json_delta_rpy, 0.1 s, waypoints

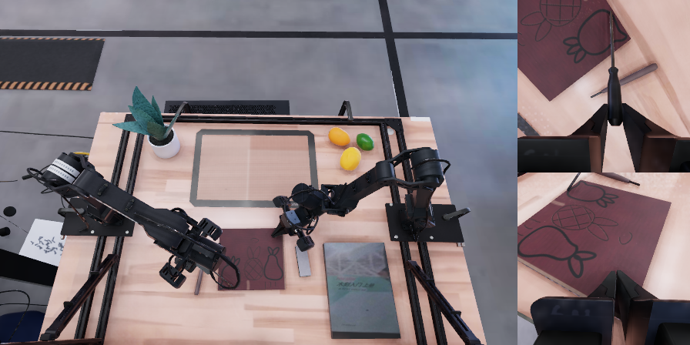R -50 -43 18, -37 71 -60, 88 47 1, 0. L -142 174 109, -5 -7 -100, -82 57 0, 14. Camera -311 10 1001, 43 0 -90, 2 -100 1

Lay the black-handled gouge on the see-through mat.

{"right": {"position": {"x": 0.2, "y": -3.0, "z": -4.7}, "rotation": {"roll": -1.3, "pitch": -0.5, "yaw": -0.1}}, "left": {"position": {"x": 0.6, "y": 8.6, "z": -0.8}, "rotation": {"roll": 0.6, "pitch": -0.2, "yaw": 0.0}, "grip": 0.00}}
